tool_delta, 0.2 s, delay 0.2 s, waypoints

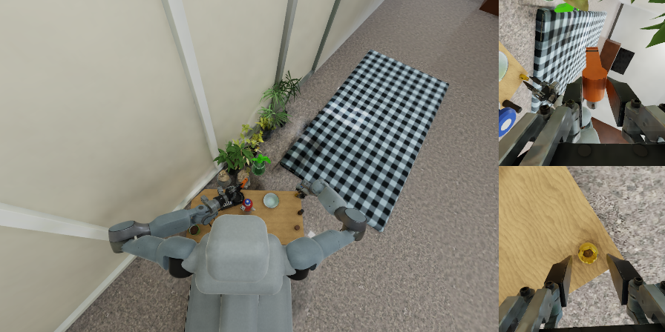R 391 1458 448, -22 97 14, 52 0 85, 39. L -26 1159 409, 71 28 64, -3 -90 43, 24. Camera 1557, 2 91 42, 100 -2 0

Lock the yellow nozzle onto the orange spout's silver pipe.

R499500514500500499501 L500500500500500501476
